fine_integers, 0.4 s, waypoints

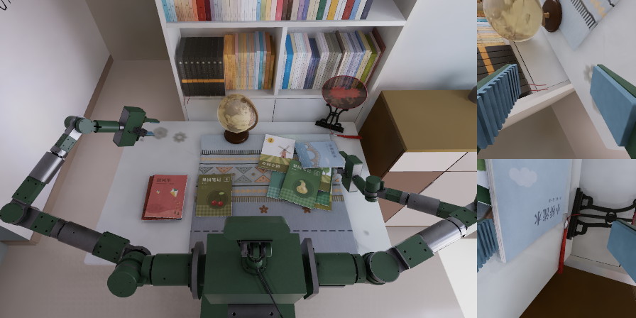R 551 -460 71, 89 11 -43, 43 5 90, 86. L 568 401 318, 54 -54 -65, -46 46 -76, 55. Camera -191 36 1191, 56 1 -83, 0 -100 -1
55115,-46039,7104,14570,16383,10356,8600,56809,40136,31796,-9885,23998,-11031,5548

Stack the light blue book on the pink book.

55516,-45764,5122,14514,16451,10326,8529,56813,40136,31800,-9884,23996,-11033,5382
